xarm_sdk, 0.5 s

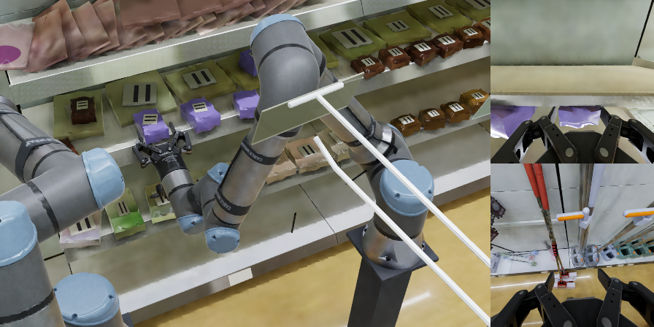R 379 -426 328, 49 -1 -87, -2 -100 0, 87. L -525 -64 29, -97 0 24, 0 -100 0, 88. Camera 716 -355 1080, -66 30 -69, 41 91 0
right.set_servo_cartesian([379.1, -425.7, 327.8, -179.9, -29.2, -1.2])
right.set_gripper_position(848)
left.set_servo_cartesian([-524.5, -64.2, 28.5, -0.4, 76.1, 179.5])
left.set_gripper_position(850)

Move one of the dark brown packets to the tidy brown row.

left.set_servo_cartesian([-525.1, -64.7, 66.3, -1.6, 85.4, 178.4])
